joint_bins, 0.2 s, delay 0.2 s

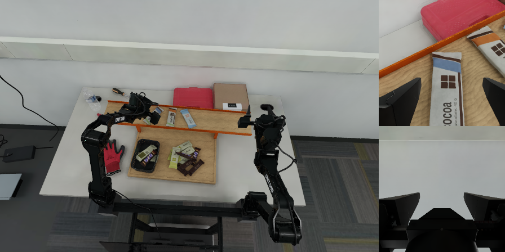R joints 1 59 30 34 -1 0, 369 -327 496, 100 3 9, -3 100 0, 80. L joints -11 120 70 3 14 16, 497 197 224, 61 -37 -70, -53 -85 -1, 63. Camera -164 -39 1213, 51 1 -86, 7 -100 3

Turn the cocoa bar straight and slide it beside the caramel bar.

128 128 128 128 128 128 255 128 128 128 128 128 128 204
